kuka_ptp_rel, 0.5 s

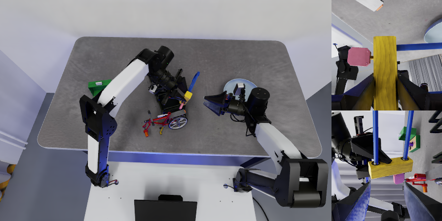R joints 2 72 35 24 -73 72, 284 -130 230, 27 96 -8, 3 -9 -100, 39. L joints -33 117 116 -73 46 -104, 302 -48 225, -25 -70 -66, 91 -40 8, 26. Camera -87 15 852, 46 2 -89, 3 -100 -1

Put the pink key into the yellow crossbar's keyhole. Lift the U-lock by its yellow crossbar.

R: PTP_REL {A1 0.12, A2 -0.02, A3 -0.01, A4 0.17, A5 0.17, A6 0.16}
R: GRIP(39.5)
L: PTP_REL {A1 -3.92, A2 -2.47, A3 2.00, A4 -12.87, A5 -22.78, A6 18.57}
L: GRIP(0.0)
